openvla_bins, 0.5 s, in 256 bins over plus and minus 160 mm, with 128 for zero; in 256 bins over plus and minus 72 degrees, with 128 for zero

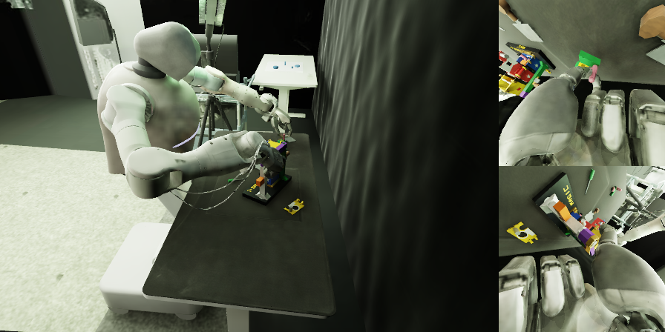R 65 1 1152, -17 40 90, -95 -32 -4, 94, tips -67 -41 197, -70 -153 196, -28 -79 96, -7 -84 89, 10 -90 78. L 193 -162 1645, 6 99 14, 99 -7 9, 7, tips -38 86 188, -39 100 189, -25 77 97, -6 79 93, 13 85 83. Camera 816, 0 -85 -53

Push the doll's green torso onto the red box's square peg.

128 128 128 128 128 128 255 128 128 128 128 128 128 128 128 128 128 128 128 128 128 128 130 128 86 99 121 121 0 128 128 128 128 128 128 128 128 128 128 128 128 128 128 128
